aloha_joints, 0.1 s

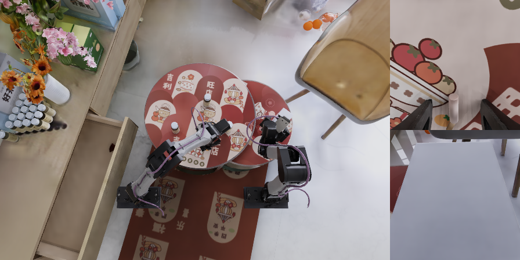R joints 2 102 25 37 34 25, 356 -389 34, 66 -53 -53, -63 -78 0, 88. L joints -53 129 95 -56 0 -77, 254 -29 13, 0 0 -100, 41 -91 0, 43. Camera 6 31 1262, 25 0 -97, 0 -100 0
[-0.926, 2.260, 1.666, -0.978, 0.001, -1.346, 0.48, 0.042, 1.787, 0.435, 0.654, 0.594, 0.444, 0.98]

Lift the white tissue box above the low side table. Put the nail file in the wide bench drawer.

[-0.927, 2.260, 1.655, -0.977, 0.003, -1.338, 0.48, 0.037, 1.811, 0.431, 0.673, 0.581, 0.434, 1.00]
